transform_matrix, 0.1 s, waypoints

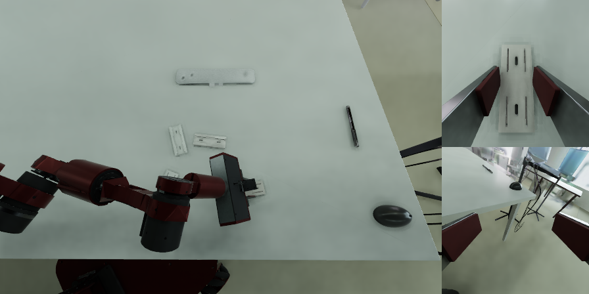R 394 -422 89, 93 0 -37, 11 -95 29, 91. L 507 -87 23, 47 -28 -84, -50 -86 0, 40. Camera 396 -94 559, 24 28 -93, 77 -64 0
right matrix: 0.353 0.109 0.929 0.394 0.307 -0.952 -0.005 -0.422 0.884 0.287 -0.369 0.089; gripper: 0.091
left matrix: 0.722 -0.503 0.475 0.507 -0.420 -0.864 -0.276 -0.087 0.549 0.000 -0.836 0.023; gripper: 0.040

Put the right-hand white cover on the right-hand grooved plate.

right matrix: 0.351 0.109 0.930 0.394 0.307 -0.952 -0.004 -0.422 0.885 0.287 -0.368 0.090
left matrix: 0.687 -0.569 0.451 0.506 -0.477 -0.822 -0.311 -0.058 0.548 -0.001 -0.836 0.052; gripper: 0.038
